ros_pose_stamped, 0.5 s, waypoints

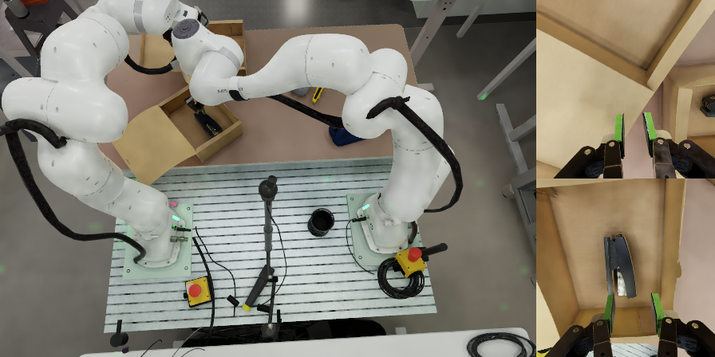R 337 191 119, 0 0 -100, 59 -81 0, 40. L 526 279 140, 0 0 -100, -83 -56 0, 21. Camera -295 28 1081, 35 -2 -94, -6 -100 0
right_pose: {position: {x: 0.3366, y: 0.1912, z: 0.1191}, orientation: {x: -0.951, y: -0.309, z: -0.002, w: 0.000}}
right_gripper: {position: 0.0402}
left_pose: {position: {x: 0.5264, y: 0.2791, z: 0.1402}, orientation: {x: -0.884, y: 0.467, z: -0.002, w: 0.000}}
left_gripper: {position: 0.0210}

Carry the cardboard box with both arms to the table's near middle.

right_pose: {position: {x: 0.3337, y: 0.1259, z: 0.1240}, orientation: {x: -0.951, y: -0.309, z: 0.002, w: 0.002}}
right_gripper: {position: 0.0332}
left_pose: {position: {x: 0.4790, y: 0.3002, z: 0.1348}, orientation: {x: -0.887, y: 0.462, z: 0.000, w: -0.002}}
left_gripper: {position: 0.0204}
